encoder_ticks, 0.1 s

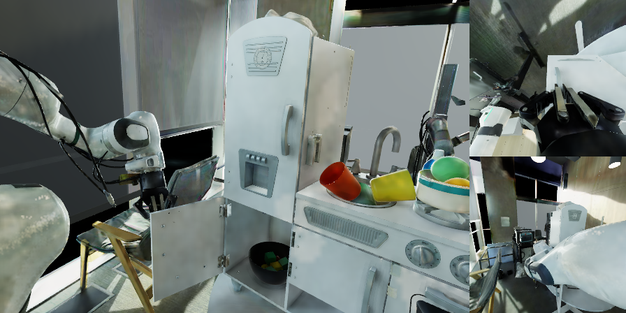R joints 87 55 -70 -110 35 108 116, 492 190 -151, -19 -37 -91, 90 -43 -2, 13. Camera -49 -356 265, 85 47 -25, 49 -87 4
3041,2670,1257,796,2443,3277,3371,13

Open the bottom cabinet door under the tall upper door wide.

3044,2684,1256,813,2442,3274,3381,0
